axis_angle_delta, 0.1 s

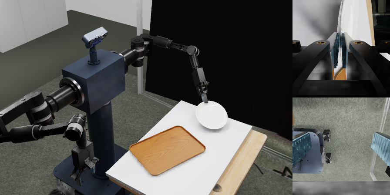R 361 -434 101, -2 -1 -100, 2 -100 1, 84. L 532 446 107, 59 -45 -67, 53 -40 74, 4. Base. Camera 1198 -1133 1280, -48 67 -56, 82 58 0

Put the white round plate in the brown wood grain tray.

right position: 0.0 0.0 0.0; rotation: -0.13 -0.56 0.82 0.1
left position: -0.5 -4.4 0.8; rotation: -0.02 -0.07 -1.00 4.9; gripper: 0.0
base: 0.0 0.0 0.0
